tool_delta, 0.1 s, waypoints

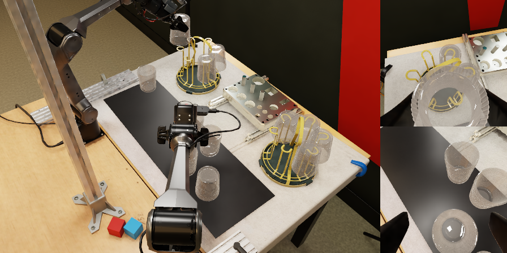R -20 805 700, -2 76 65, 100 4 -3, 100. L -34 664 1129, 66 71 27, 42 -4 -91, 71. Camera 969, 0 74 68, 100 0 0

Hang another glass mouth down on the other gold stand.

R481503505497490496499 L501464493499495513459
